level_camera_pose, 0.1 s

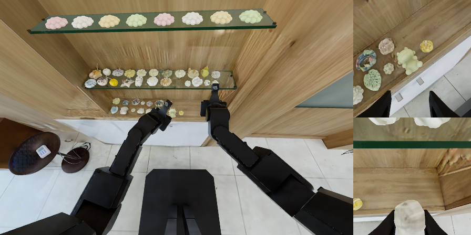R 164 454 326, 12 64 76, 99 -9 -7, 30. L -57 512 295, 31 70 64, 78 20 -59, 41. Base. Camera 716, 0 87 49, 100 0 0
R541613332512564576599491493030 L486628324531570564578520441041 B500500500

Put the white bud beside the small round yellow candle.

R538620331511565575599490494024 L486628324531570564578520441043
